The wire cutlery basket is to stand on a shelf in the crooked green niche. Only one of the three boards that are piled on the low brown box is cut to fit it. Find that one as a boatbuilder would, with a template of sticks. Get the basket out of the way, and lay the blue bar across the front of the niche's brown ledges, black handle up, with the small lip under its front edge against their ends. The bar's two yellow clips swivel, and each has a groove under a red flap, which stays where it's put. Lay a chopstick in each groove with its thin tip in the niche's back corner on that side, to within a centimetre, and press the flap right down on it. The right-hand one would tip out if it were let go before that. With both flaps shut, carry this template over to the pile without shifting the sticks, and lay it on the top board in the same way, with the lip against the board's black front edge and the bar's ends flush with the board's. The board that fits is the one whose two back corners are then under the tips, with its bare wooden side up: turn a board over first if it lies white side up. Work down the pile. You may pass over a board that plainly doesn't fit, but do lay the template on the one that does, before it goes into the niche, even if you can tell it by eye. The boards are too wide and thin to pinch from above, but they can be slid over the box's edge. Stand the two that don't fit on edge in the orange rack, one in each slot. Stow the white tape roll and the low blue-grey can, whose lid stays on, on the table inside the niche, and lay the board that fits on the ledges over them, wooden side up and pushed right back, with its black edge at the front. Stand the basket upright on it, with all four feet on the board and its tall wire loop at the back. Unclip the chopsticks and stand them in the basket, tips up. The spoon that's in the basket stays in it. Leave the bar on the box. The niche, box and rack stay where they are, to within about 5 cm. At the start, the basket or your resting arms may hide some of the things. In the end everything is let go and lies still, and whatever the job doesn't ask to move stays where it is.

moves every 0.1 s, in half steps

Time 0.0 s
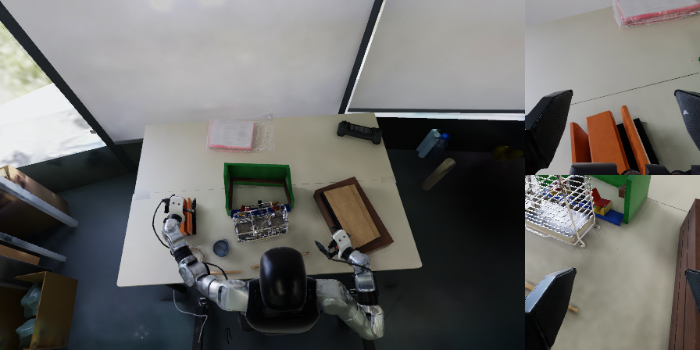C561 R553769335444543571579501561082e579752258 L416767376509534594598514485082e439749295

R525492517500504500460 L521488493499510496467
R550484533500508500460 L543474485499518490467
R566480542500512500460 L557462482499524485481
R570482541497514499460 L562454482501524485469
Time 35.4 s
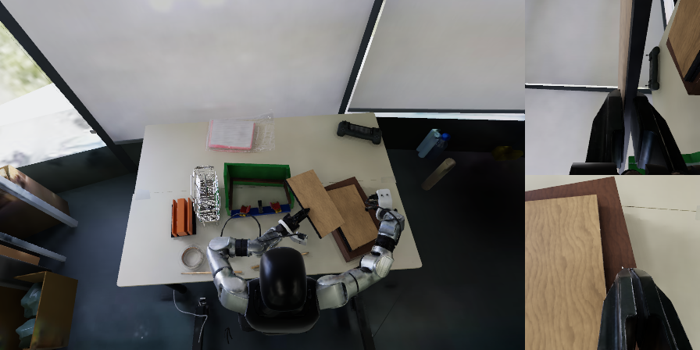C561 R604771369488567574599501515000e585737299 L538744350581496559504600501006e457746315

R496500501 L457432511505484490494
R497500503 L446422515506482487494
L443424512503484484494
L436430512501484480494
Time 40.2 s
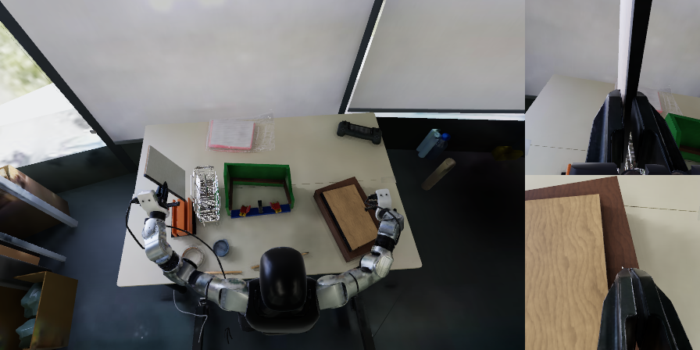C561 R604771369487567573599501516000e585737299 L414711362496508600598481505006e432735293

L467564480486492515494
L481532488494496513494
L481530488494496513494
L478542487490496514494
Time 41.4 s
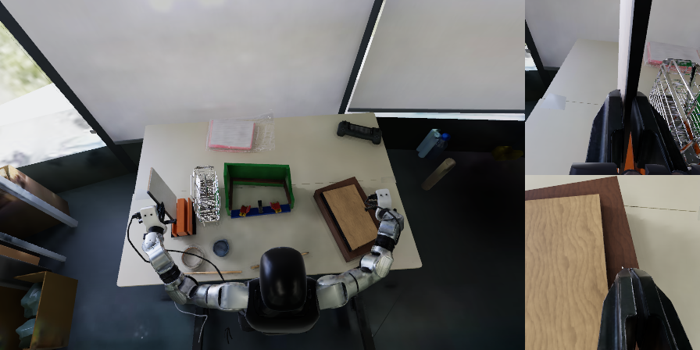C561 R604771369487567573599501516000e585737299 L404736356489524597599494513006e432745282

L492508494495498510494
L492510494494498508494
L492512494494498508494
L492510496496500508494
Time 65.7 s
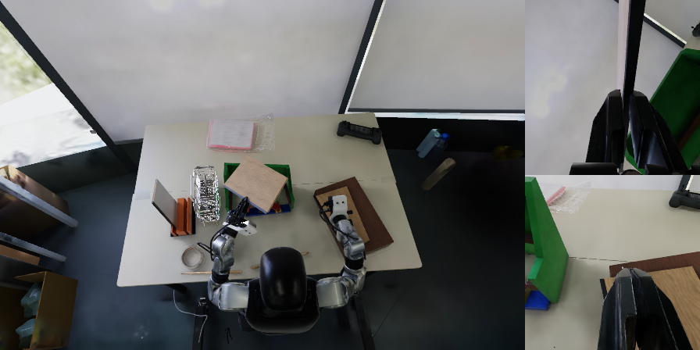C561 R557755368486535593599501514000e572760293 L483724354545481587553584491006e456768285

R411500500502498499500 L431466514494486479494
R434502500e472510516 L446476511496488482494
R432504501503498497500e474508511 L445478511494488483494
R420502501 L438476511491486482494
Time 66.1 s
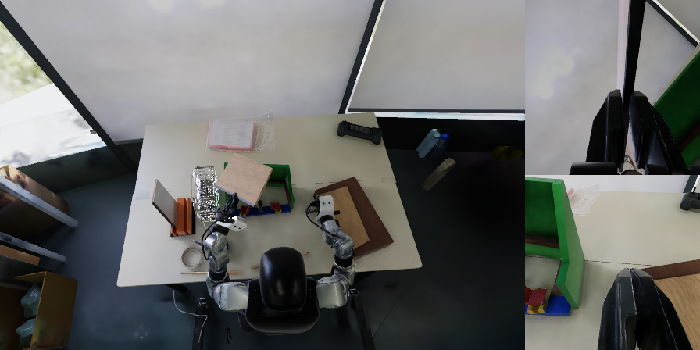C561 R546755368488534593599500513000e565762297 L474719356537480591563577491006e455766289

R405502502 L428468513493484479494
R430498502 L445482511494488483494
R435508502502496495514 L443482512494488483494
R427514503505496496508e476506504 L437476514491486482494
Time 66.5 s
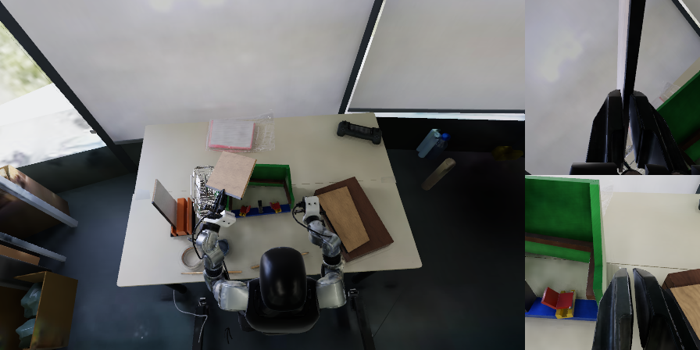C561 R534756368486533593599500515006e557764299 L464715358529480594571570493006e453764293

R411514506506494498500e468506505 L425468516492482477494
R434510505 L445482511492488484494
R434514505502494499521 L445484511491488482494
R426518507502492499521 L438478511491486482494
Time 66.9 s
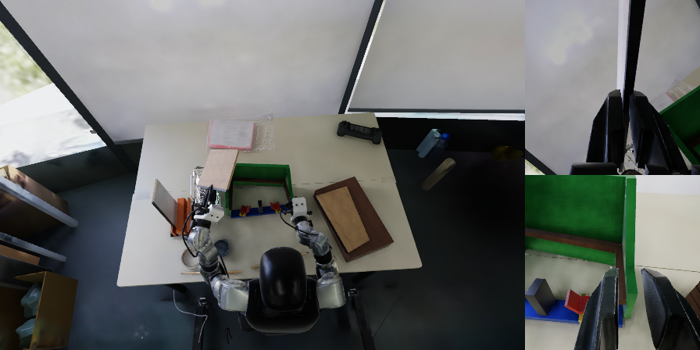C561 R523759369484533593599500517021e553765299 L455710359520481596579561495006e450759298

R414524509502490499511 L426470514492484477494
R434516506504490499500 L445482511492488484494
R434520506504490499519 L445484511492488484494
R424524506504486499519 L440480511491486482494
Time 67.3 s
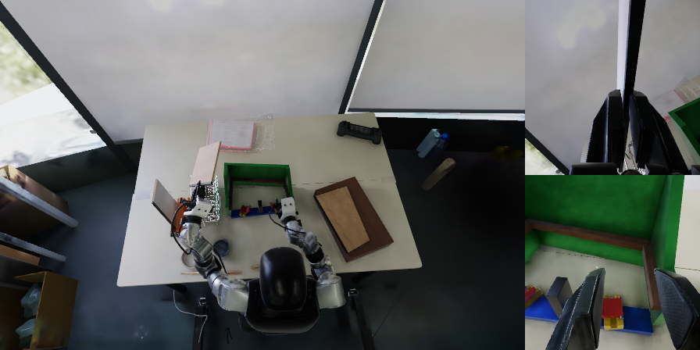C561 R512764371480533592598500521041e549765300 L445706361512484598585552498006e447754302

R416532509503486497509 L428472513492484477494
R432520505504488499500 L444482509494488483494
R432520505504488499500 L447494506492488484494
R424522506504486499500 L448498504489488483494
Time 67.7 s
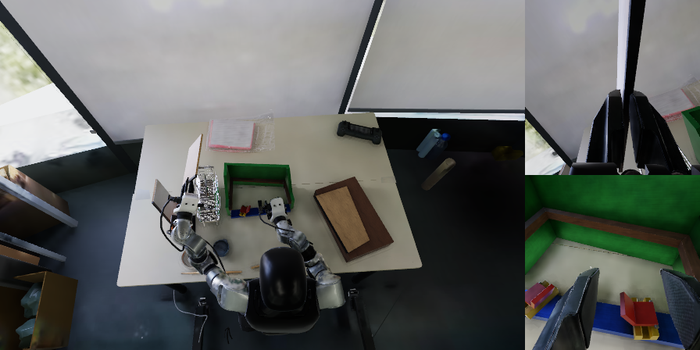C561 R502770373475534591596501527045e545765301 L437704363504488599591542502006e445748304

R413528506504484499500 L441494502489486481494
R433520503506488498500 L454496502492488484494
R460506500506492498500 L449516495487486481494
R476492498506494498500 L441532489482484474494
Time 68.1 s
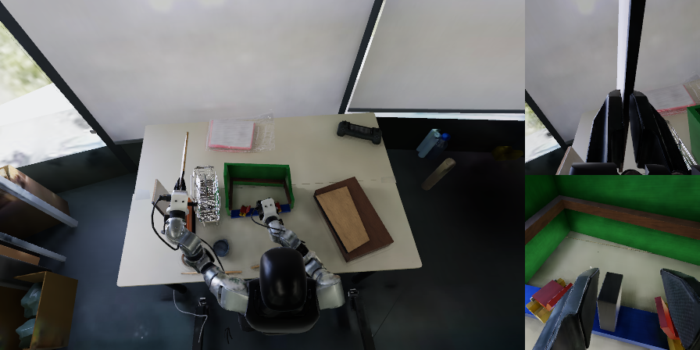C561 R495775374471535589595500530045e541764302 L429705363497495600595531504006e442745304

R480486497506494500500 L441550479480484473494
R479486495506496500500 L453566474478486474494
R479486495506496500500 L465560474482488479494
R482488496506496498500 L469554473485488482494
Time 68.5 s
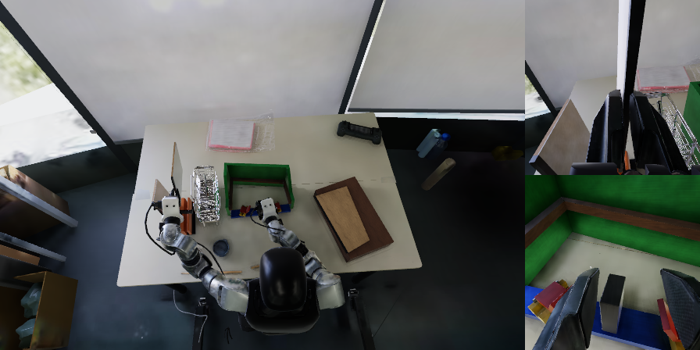C561 R494775374471534589595501531045e541764302 L422717359491509599598516508006e441747301

R482486496506494498500 L471560472485490482494
R482486496506494498500 L473564473483490483494
R482486496506496498500 L480540480490492489494
R481486494506496500500 L483528483493494492494
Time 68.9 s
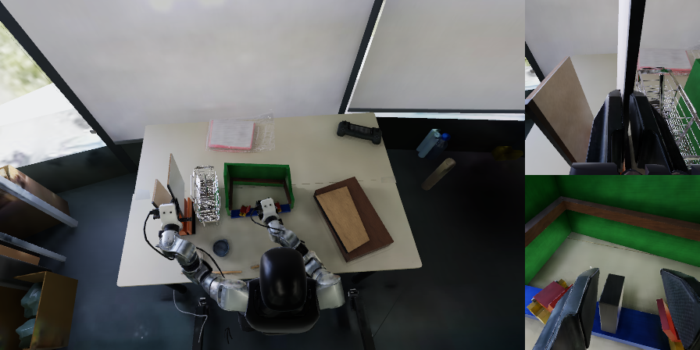C561 R494775374471535589595500531045e541764302 L419728356489519597599507510006e441751297

R481486494506496500500 L484528485494494494494
R481486494504494501500 L484530485492494494494
R481488494504496501500 L485524486492494496494
R483488495504496499500 L485518488494494496494
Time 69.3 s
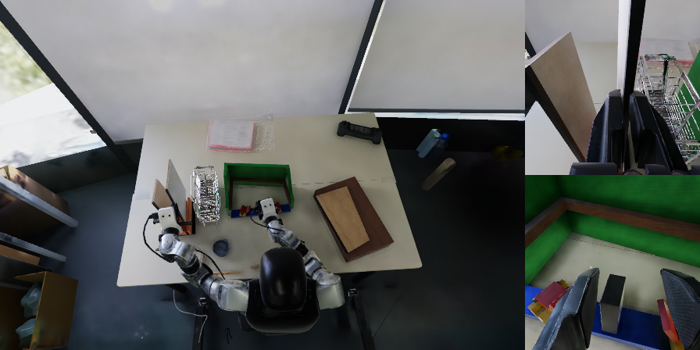C561 R494775374471534589595500531045e541764302 L418733353488525596599502512006e441753294

R483488495504496501500 L486514490495496498494
R483488495504496501500 L488512490495496498494
R483486495504496501500 L486512490495496498494
R483486495504496501500 L487512492497496497494e504504501
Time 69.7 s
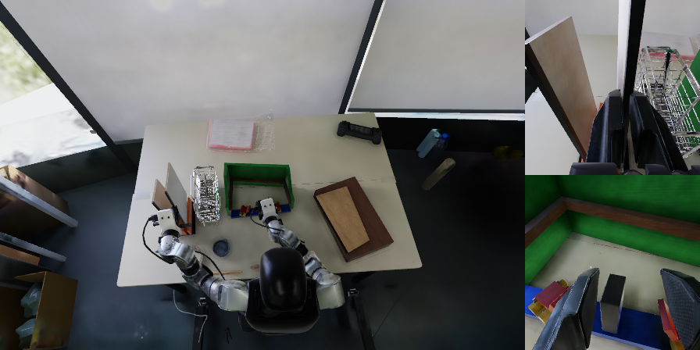C561 R494775374471534589595500531045e541764302 L417736352488527595599499512006e441754293

R482486496504494501500 L487512492e505504502
R481488494504494501500 L487506494496494501494
R481488494506496500500 L490496495498496505494
R483488495506496500500 L492496496
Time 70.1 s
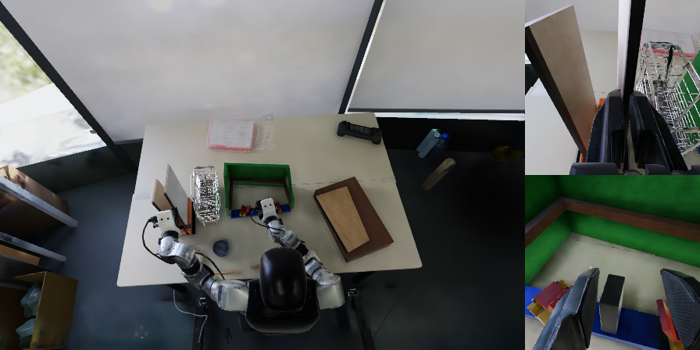C561 R494774374471534589595500531045e541764302 L417738352488529595599498513006e442755294

R481486494504496501500 L492494496
R483490493504496499500 L490494497
R483490493504496499500 L490494497
R483488495504494499500 L490496497
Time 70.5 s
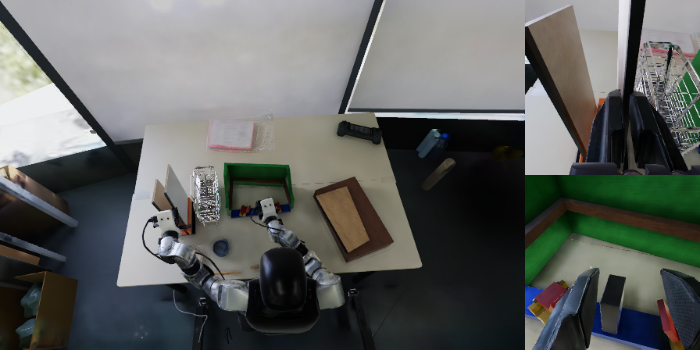C561 R494774374471534589595500531045e541764302 L417738352488529595599498513006e442755294

R483488495504494499500 L490496497
R482488496504496501500 L492494496
R482484496506496500500 L492496496
R481484494506496500500 L492496496
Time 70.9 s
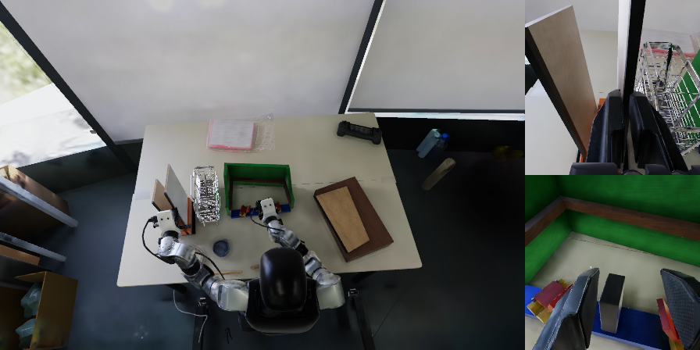C561 R494775374471535589595500531045e541764302 L417738352488529595599498513006e442755294

R481486494504496501500 L490496497
R481486494504494501500 L490496497
R468488492509500501500 L489502493501498504494
R468488492509500501500e485498499 L488502491e502504495
R475488494508500499500e493496505 L491498493e501502496
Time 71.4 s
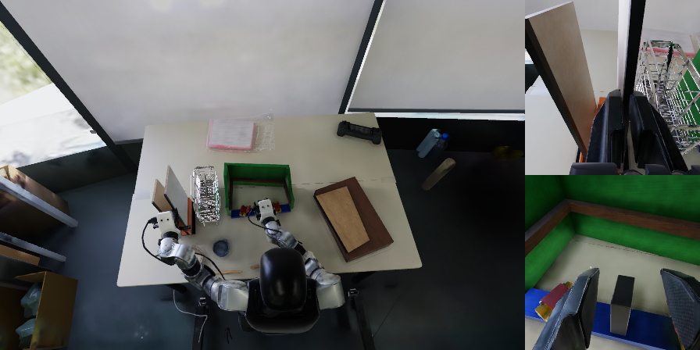C561 R493775373473533590596500529045e539764302 L417739351488528595599497513006e443756293

R469490492513502500500 L488498491502496506494
R465488491509498501500e487496505 L491500493502498506494e502506493
R469488492509496501500e494494506 L491498493500498506494e500502494
R482500502506506500500 L491498493502498506494
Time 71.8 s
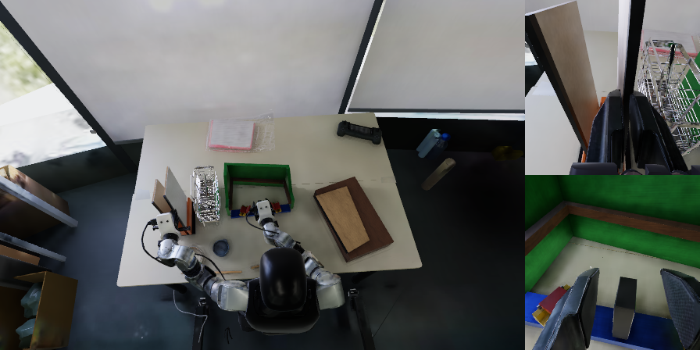C561 R492775374476530592597498526045e539763303 L416740350488527596599498513006e443757293

R478502499504504501500e485494505 L492500494502498506494e501504496
R480508503504508501500 L488500491502498506494
R484498502506504500500e488492508 L491496493500498506494e498502494
R480494499e493492509 L494496496e499500496
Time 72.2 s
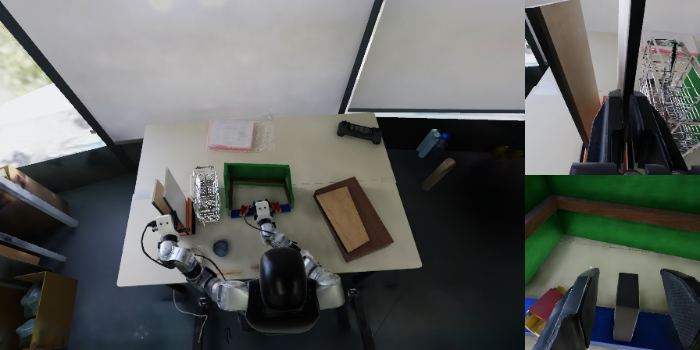C561 R491778375482531593598499520045e537763303 L416740350487526596599499513006e444758292

R479496501504502501500 L494498496
R478498497 L492500496500498506494
R480494497e491494505 L492498496e501502496
R483494500506502500500 L492496496
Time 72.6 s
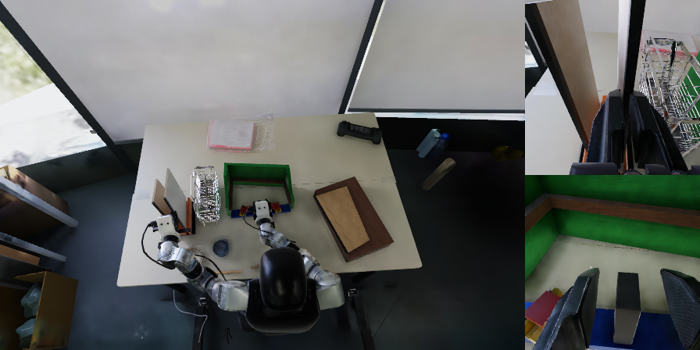C561 R492779376485531594599499516045e536762304 L416741350488526596599499513006e445758292

R478494497e490492508 L492494496e497498497
R480498499504502501500 L492494496
R479496501504502501500 L494496496
R480496499e484492504 L493496498e497498497
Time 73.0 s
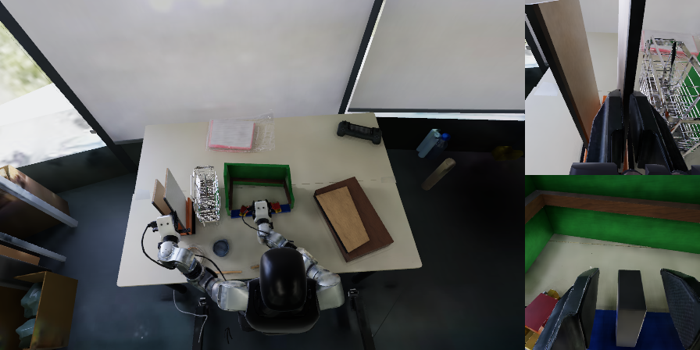C561 R491781376489531594599499512045e534761305 L416741349487525596599499513006e445758292

R481496500506500500500 L493496498
R480492499506498500500e489492506 L495496498e497498497
R479494501506500500500 L495496498
R477496502504502501500 L495496498
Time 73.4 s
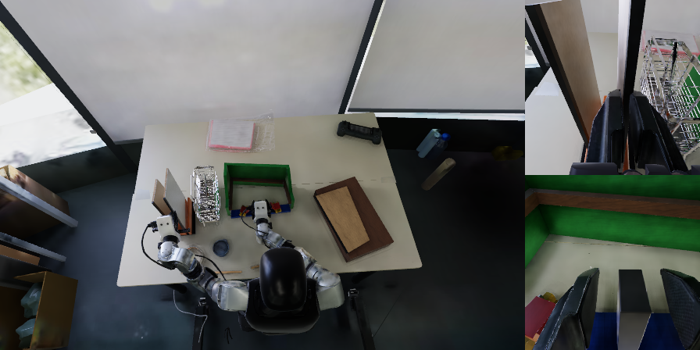C561 R491783377492531595600499509045e533760306 L415741349487525596599500514006e445758292

R480496499 L495496498
R482492498506498500460 L495496498
R482486498506496500460 L495496498
R480484497506494500470 L496496499
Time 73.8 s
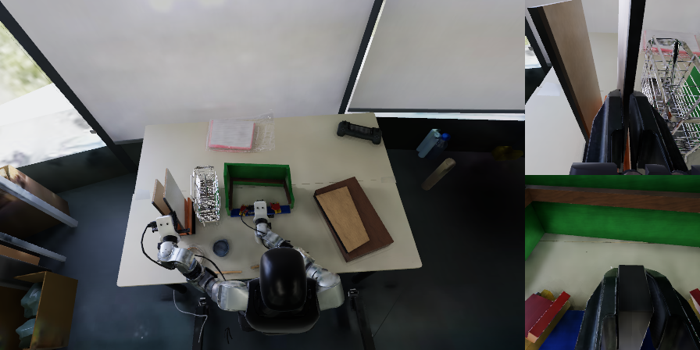C561 R491784378494531595600500506016e531759306 L415740349486525596599501514006e444758291

R479484495506494500485
R479484495506494498485
R479484495506494498485
R479484495506494498490
R479484495506494498490
